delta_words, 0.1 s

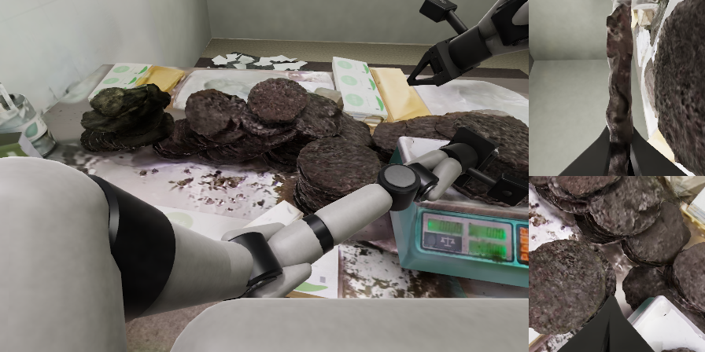R 305 247 513, -37 77 52, 82 0 58, 0. L 447 331 400, 90 7 42, -6 100 -4, 8. Base. Camera 628, 0 72 70, 100 0 0

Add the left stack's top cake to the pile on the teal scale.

R right 0 L right 2 down 28 away 1 tipnear 3 tipleft 7 open 40 B500500500
